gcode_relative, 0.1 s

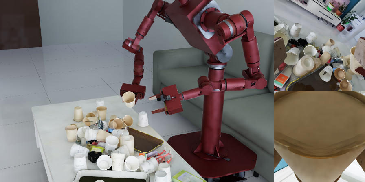R 411 54 271, 51 83 -22, -86 50 -8, 63. L 361 271 322, 89 -35 -31, -12 -81 57, 74. Camera 964 1673 955, -33 -88 -34, -94 35 0

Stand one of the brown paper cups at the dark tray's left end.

T1 G91 G1 X0.0 Y0.0 Z0.0 A0.0 B0.0 C0.0 S61.4
T2 G91 G1 X4.0 Y-39.3 Z-2.0 A-1.9 B1.4 C-5.4 S73.9
